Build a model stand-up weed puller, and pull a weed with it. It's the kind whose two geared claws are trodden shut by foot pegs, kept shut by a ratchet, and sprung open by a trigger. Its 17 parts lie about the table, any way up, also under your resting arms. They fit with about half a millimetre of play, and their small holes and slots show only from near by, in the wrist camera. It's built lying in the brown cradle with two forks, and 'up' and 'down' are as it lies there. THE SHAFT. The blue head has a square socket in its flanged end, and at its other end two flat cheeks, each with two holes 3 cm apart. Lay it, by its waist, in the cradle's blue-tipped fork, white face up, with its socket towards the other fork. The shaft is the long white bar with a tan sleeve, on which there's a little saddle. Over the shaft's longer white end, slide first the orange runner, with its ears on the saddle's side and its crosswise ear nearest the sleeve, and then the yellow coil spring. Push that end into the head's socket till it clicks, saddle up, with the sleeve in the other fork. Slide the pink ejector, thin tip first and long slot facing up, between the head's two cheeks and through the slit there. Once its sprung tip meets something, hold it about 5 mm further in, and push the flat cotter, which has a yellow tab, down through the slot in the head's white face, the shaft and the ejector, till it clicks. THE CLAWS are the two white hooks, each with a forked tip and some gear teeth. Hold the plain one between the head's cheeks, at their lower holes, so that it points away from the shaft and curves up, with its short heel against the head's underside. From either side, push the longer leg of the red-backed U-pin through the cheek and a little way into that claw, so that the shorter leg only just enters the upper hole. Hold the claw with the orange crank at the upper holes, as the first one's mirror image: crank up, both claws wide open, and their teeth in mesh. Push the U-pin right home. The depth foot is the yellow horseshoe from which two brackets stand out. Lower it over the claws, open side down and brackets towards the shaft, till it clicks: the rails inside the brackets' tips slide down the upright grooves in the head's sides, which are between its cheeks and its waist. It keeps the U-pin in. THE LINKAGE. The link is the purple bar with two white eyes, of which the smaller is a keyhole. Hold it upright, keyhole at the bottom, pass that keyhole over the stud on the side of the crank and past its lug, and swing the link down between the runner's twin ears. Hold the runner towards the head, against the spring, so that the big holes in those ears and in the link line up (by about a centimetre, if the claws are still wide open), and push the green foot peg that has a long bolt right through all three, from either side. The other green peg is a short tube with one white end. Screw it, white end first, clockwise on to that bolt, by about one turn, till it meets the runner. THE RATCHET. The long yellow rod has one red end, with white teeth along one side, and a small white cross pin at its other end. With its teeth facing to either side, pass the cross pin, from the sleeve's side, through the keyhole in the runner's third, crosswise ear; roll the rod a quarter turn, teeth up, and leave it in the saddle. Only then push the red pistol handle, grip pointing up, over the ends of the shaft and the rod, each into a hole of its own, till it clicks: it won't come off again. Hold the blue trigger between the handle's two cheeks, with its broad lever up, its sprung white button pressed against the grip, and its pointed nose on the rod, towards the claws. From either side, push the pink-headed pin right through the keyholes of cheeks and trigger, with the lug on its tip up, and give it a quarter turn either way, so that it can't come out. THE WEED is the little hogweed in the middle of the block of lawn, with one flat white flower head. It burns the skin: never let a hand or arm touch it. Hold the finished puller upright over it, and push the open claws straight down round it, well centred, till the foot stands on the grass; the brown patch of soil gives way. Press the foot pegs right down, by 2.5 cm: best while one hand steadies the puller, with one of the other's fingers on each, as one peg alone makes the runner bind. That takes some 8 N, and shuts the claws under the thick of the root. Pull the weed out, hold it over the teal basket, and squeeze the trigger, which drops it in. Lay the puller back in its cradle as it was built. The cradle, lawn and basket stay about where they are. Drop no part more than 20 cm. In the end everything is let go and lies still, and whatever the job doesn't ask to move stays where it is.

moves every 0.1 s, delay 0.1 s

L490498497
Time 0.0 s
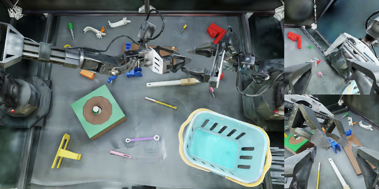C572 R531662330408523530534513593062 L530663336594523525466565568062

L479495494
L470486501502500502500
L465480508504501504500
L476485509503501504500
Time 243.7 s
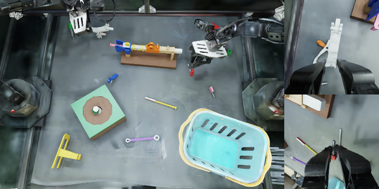C572 R540700344456589486587546519005 L445702384525596507483498598020

R460495506503504502496 L486500478496507493490
R454495505503504501496 L484500475496507492490
R464494504503502502496 L488500481496505494490
R464493504503502502496 L491499481497505493490
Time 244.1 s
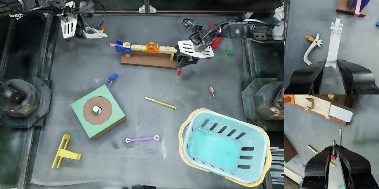C572 R528700345456589489588545515005 L440701377533594500493502600020

R460493506503504502496 L491499478498506491490
R453492505503504502496 L490499476498506490490
R463492503503502502496 L492500482498504492490
R463492504503502502496 L496502484499504492490
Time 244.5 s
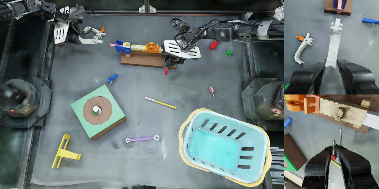C572 R516699346456589492589545510005 L437701370542591497501503600020

R459492505503504502496 L499503484500504491490
R453491505503504502496 L499504483500504489490
R463491503503502502496 L499503488500503492490
R463490503503502502496 L504509496500501494490
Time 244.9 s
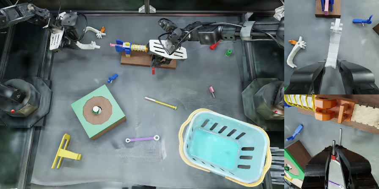C572 R504699346456590495589544505005 L436701365551586495509501600020

R459490504503503502496 L509516501500501494490
R453489503503503503496 L511522503500501494490
R463489502503502503496 L508519502499501496490
R463488503503502503496 L510521505498499498490
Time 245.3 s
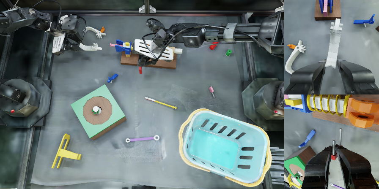C572 R492700347456590498590544500005 L439705366557582497511496599020

R459487504503503503496 L513524509497499499490
R456486503504503503496 L515525511
R463487502504502503496 L514519510
R468486504503501503496 L513512507
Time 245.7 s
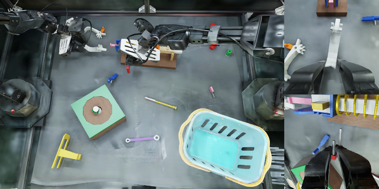C572 R481700348456590502590544496005 L442713369557582496510498599020

R473486508503502503496 L513507504
R476485509502502503496 L513505502
R478484508502501503496 L512504501
R481484506502500503496 L510503502
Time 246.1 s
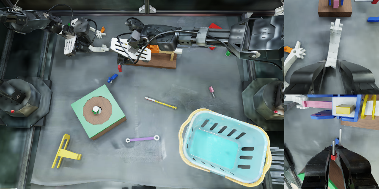C572 R474700349457590503590543493005 L445715370557582496509498600020

R487484508503500503496 L507502501
R491484509503500504496 L505501501
R494484511502500504496 L504500501
R494484512502500504496 L503500500
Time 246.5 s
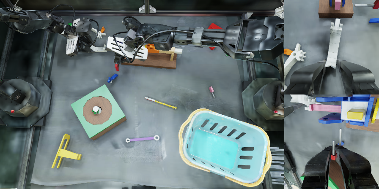C572 R471700350457590504590543493005 L447716371557582496510498600020

R494484514502500504496 L503501500
R495484514502500503496 L503501500
R495484511502500503496 L503501500
R495484509503500504496 L503500500
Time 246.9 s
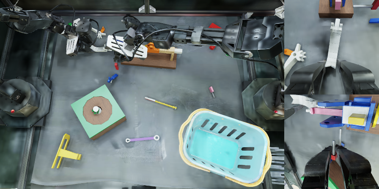C572 R471700352457590503590543493005 L447716371557582496510498600020

R494483508503500504496 L503500500
R495484507503500504496 L503500499
R496484507502500503496 L503500499
R496484506502500503496 L502501499
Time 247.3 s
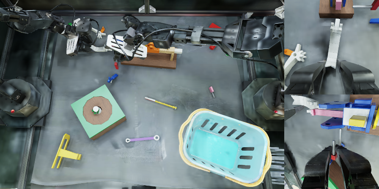C572 R471700352457590504590543493005 L447716371557582496509498600020

R496484507502500503496 L502500499
R495484507502500504496 L502500499
R495484507502500504496 L502500499
R495484507503500504496 L502500499
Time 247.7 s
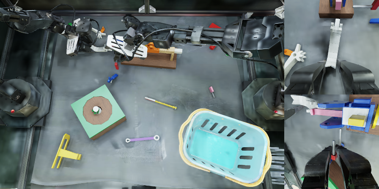C572 R471700352457590503590543493005 L447716371557582496509498600020

R496484507502500503496 L502500499
R496484508502500503496 L502500499
R495484507502500503496
R495483508503500504496
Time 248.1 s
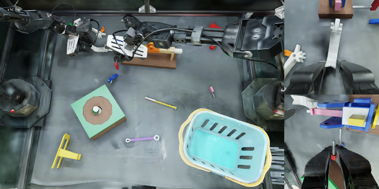C572 R471700352457590503590543493005 L447716370558582495510499599020

R495484508503500504497
R495483508503500504496
R495484507502500504496
R496484507502500503497
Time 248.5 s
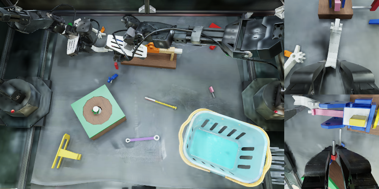C572 R471700352457590503590543493005 L447716370558582495510499599020

R496484507502500503496
R496484508503500503496
R496484508503500504496
R495484507502501504496
R496485507502501503496
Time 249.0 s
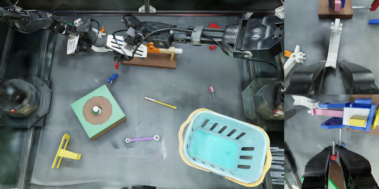C572 R471700352457590504590543494005 L447716370558582495510499599020

R496484507502500503496
R496484507502500503497
R496484507502500504497
R495484507502500504496
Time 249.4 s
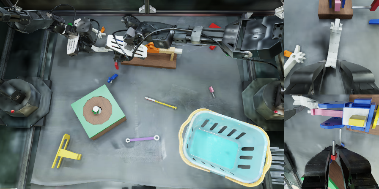C572 R471700352457590503590543493005 L447716370558582495510499599020

R495485508503500504496
R496484508503500503496
R496484507503500503496
R496484507502500503497
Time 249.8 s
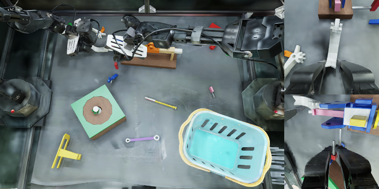C572 R471700352457590504590543494005 L447716370558582495510499599020

R496484506502501504497
R496484507502501504497
R496485507502500503497
R497485506502500503496
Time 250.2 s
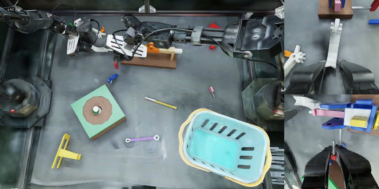C572 R471700352456590504590544494005 L447716370558582495510499599020

R497485506502501503497
R496485506502500503497
R496485506502500503497
R498490505501500502497 L505498498501498501490
R500495503 L509497497501495501490
R500496504 L509496497501496500490
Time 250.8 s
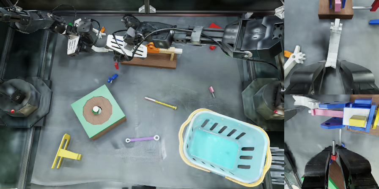C572 R471700352457590503590543493005 L448716370557582496509498600020

R499493504 L508495496501495500490
R498491505 L506495496501494500490
R497490505 L507496495501495500490
R498490505 L504497496501497500490
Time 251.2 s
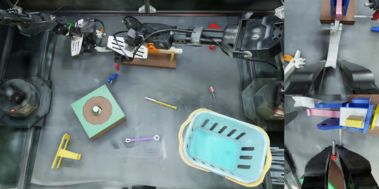C572 R471702352457590503590543493005 L451715370557582501504497600020

R498489505 L503497497501496500490
R498489505 L504496497501495500490
R498489505 L506496496501495500490
R497488505 L505497496500496500490
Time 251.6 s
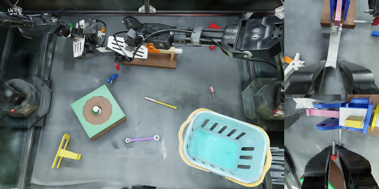C572 R471702352457590503590543493005 L453714369557582504500495600020

R498490505 L503497497
R498490504 L500498498
R498490504 L499498499
R499490504 L498499499
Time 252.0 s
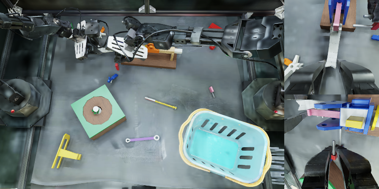C572 R471702352457590503590543494005 L455714368557582505498495600020

R499490504 L498499499
R498490505 L498499499
R498490505 L498499499
R499490504 L498499499
R499490504
R498490505
R498490505
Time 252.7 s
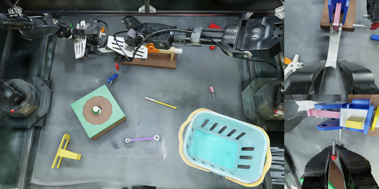C572 R471702352457590503590543494005 L454713368557582506497495600020

R499490504
R499490504
R498490505
R498490505
R499490504
R499490504
R498490505
R498490505
R499490504
R498490505
R498490505
R499490504
R499490504
R498490505
R498487506
R498485508502501503497
R497483509503501504497
R496481510504501504497
R497480508503501504497
R497482505502500503497
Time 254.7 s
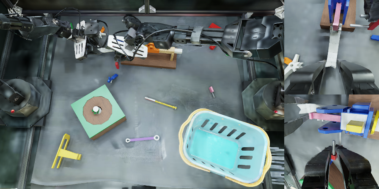C572 R471701353457590505590544495005 L454713368557582506497495600020

R497482505501500504497
R497483504501501503497
R498483505501501503497
R498483504502501503497
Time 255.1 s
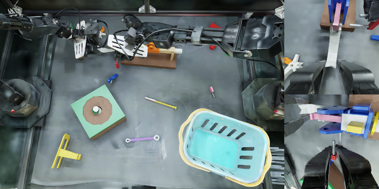C572 R471701354456590505590544495005 L454713368557582506497495600020

R497483504502501503497
R497482504501500504497
R497483503501500503497
R497484504501500503497
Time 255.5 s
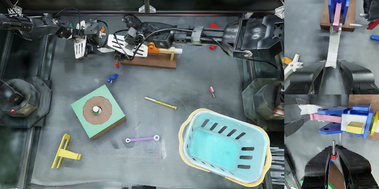C572 R471701354456590505590544494005 L454713368557582506497495600020

R498484504501501503497
R497483504502501503497
R497484504502501503497
R497484504501500503497
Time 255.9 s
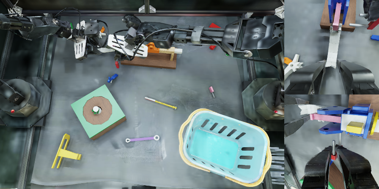C572 R471701354456590506590544494005 L454713368557582506497495600020

R497484503501500503497
R497483503501500503497
R497483504501500503497
R497484504501500503497
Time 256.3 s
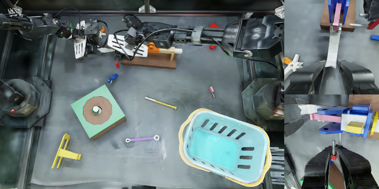C572 R471701354456590505590544494005 L454713368557582506497495600020

R497483505502501503497
R497483505502501504497
R497483504502501503497
R497484504501500503497
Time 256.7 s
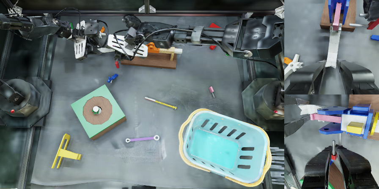C572 R471701354456590506590544495005 L454713368557582506497495600020

R497484503501500503497
R497484504501501503497
R497484504501501503497
R497484504501500503497
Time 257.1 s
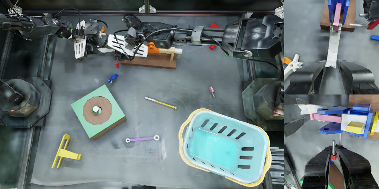C572 R471701354456590505590544495005 L454713368557582506497495600020

R496481505502501504497 L502500499
R496479506502501504497 L504499499
R496478506502501504497 L504500499
R496477506501501504497 L506498499500502500490
R495475507502501505497 L507497500
R494472508502501506497 L508496501
